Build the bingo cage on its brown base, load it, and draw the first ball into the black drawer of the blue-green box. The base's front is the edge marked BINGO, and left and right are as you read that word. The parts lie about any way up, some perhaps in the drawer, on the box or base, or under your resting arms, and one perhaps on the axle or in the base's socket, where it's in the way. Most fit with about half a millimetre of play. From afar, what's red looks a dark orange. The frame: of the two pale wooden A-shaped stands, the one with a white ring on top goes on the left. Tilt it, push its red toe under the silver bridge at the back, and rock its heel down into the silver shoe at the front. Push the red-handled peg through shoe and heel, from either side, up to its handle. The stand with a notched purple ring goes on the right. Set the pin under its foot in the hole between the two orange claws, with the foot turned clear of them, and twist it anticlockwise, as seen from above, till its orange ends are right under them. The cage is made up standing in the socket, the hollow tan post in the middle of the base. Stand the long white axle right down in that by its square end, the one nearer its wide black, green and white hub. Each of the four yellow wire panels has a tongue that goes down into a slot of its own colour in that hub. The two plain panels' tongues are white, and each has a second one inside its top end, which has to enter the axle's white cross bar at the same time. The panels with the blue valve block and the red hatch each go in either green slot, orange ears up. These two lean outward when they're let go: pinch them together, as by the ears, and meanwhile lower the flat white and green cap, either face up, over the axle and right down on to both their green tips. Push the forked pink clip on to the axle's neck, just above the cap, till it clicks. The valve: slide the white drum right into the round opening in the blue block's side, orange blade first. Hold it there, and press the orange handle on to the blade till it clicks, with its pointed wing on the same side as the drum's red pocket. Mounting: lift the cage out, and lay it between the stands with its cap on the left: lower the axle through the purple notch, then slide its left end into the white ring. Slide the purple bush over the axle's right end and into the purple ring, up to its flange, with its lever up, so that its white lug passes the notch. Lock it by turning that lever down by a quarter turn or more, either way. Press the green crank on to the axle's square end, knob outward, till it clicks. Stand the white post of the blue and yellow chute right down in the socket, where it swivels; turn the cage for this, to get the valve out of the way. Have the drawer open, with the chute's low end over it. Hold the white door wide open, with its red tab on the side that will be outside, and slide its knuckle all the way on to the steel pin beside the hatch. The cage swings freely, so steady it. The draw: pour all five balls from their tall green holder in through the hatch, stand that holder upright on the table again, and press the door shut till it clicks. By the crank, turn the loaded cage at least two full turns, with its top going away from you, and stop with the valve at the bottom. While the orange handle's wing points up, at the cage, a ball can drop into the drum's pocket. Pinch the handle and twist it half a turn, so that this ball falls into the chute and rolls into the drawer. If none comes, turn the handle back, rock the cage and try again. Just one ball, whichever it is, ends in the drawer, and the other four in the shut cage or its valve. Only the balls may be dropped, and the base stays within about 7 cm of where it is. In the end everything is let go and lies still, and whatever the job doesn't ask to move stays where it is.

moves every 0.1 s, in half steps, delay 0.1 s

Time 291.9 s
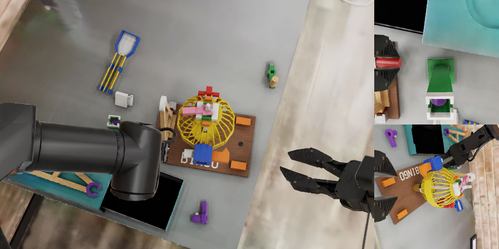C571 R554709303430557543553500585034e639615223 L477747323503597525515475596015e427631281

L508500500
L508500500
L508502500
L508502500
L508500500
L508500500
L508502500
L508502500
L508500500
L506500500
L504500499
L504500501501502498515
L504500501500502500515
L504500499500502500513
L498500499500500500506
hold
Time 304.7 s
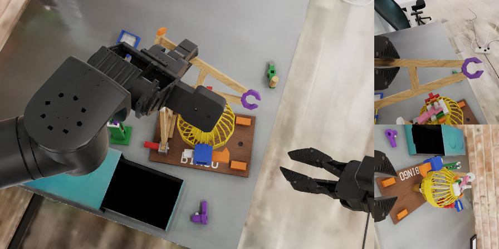C571 R554709303430557543553500585034e639615223 L502659341530571564455569444012e410606259

hold
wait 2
R501498502498502501500e501500498
R502492509495506505500e502504494
R500480515491508512500e506510487
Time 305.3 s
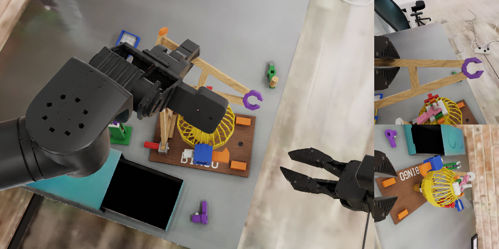C571 R555709303430557543554502584034e639615222 L503658341530571564455570444012e410606259

R497468520488512522500e509516482
R495456526486514529500e510522480
R489444524482514535500e512526478
R484430527481514540500e512528478
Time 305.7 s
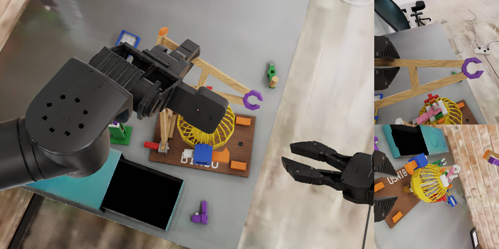C571 R554702307425549544559521578034e641618219 L503658341530571564455570444012e410606259

R477416525483510547500e511532482
R475408522484508550500e511534484
R476402520487504548500e509532488
R477398516489502547500e508530492
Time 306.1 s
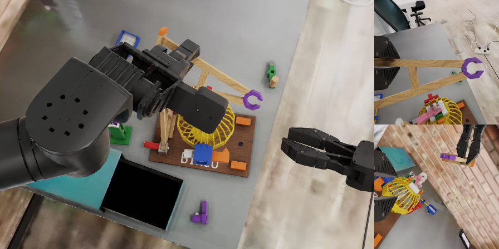C571 R550688311416531544554548569034e643624216 L503658341530571564455570444013e410606259

R482402514490500545500e507528496
R485414508494498538500e504524499
R492434508496498528500e504518501
R495460505497498518500e502512501
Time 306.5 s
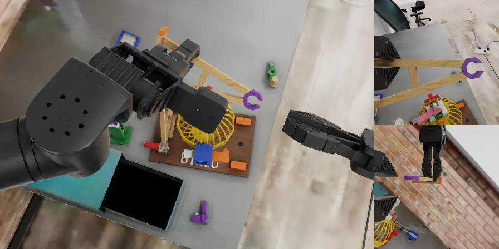C571 R545667313409504542533569564034e644629214 L503658341530571564455570444013e410606259

R498484501500500506500e502506501
R498496499
hold
hold
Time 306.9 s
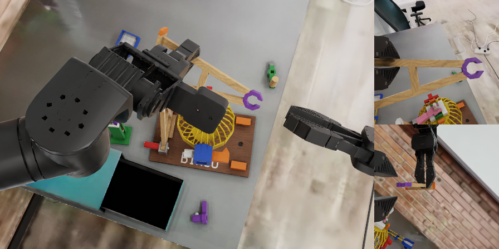C571 R545663314409500542530571564034e644631215 L503658341530571564455570444013e410606259

hold
R490500506e502512509
R466504520e504540530
R435504532e506574555
R413498538e498594574
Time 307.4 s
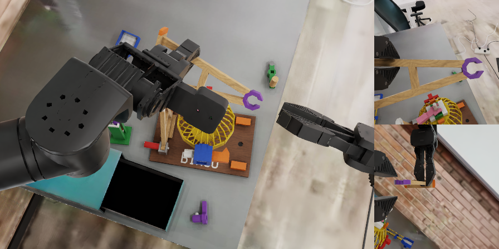C571 R541665317410501543531571563034e645635218 L503658341530571564455570444013e410606258

R407490537e489594580
R415484531e480580571
R431480508501494504500e482558551 L523500484498508499490
R500500500500500500500 L541504470498514499490
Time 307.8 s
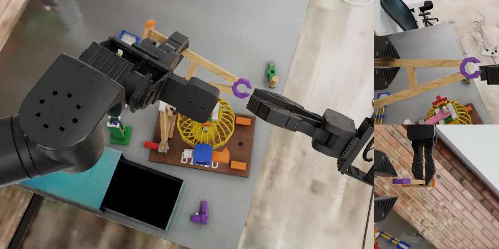C571 R530665323410501544531571563035e644648228 L497658344526570567458570443012e409606258

R500500500500500500500 L544506468498514499490
R490496499 L526502482500508500490
R491496502 L534504476498510501490
R499496498e500500500 L521502485499506502490e507498504
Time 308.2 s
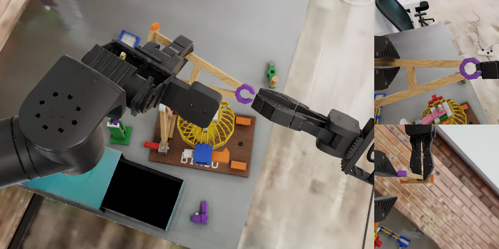C571 R532666324411502545533571562035e644647227 L500658343529570565457570444013e409607258

R501496498 L518502488
L516504488
R496498499 L514504487
R497496497 L514502487
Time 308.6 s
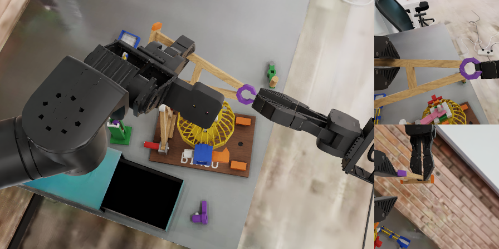C571 R532666324411502545533571562035e644647227 L500658342529570565456570444013e410606258

R503496497 L514502487
R506496493 L514502487
R508498494 L513504489
R508498494 L510504492
R507498496 L505504495
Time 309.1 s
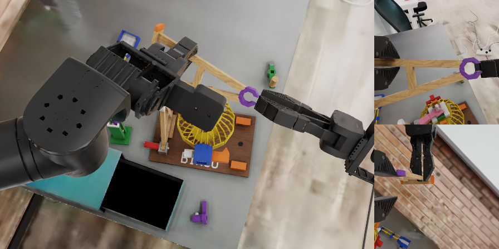C571 R533666323410502545533570563035e645645226 L502658341530570565455570445013e410606258

R507498496 L503504497
R507500496
R505500495
R504500495
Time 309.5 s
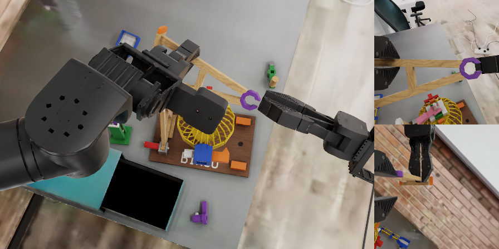C571 R535665322410501544533570563035e645644224 L503658341530571564455570445013e410606259

R504500495
R504500495
R501500496
R501498496
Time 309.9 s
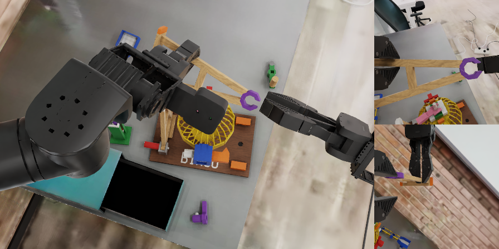C571 R535665321410501544533570563035e645643223 L503659341530571564455570445013e410606259

R504498495
R504498495
R503498497
R501498496
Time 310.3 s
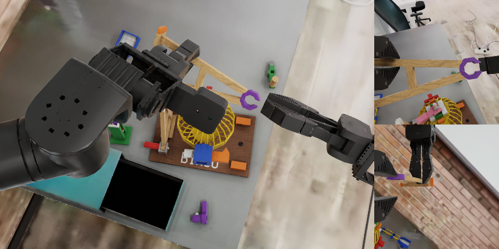C571 R536664320410502545533570563035e645642222 L502659341530571564455570445012e410606259

R502498494
R504498495
R503498497
hold
